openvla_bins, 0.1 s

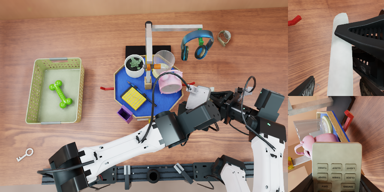R 234 10 734, -68 -40 62, 20 71 68, 43. L 196 45 703, 53 -23 82, 85 23 -48, 50. Camera 895, -1 -32 -95

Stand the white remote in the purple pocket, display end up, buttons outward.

128 128 128 128 128 128 0 128 128 128 130 127 131 28
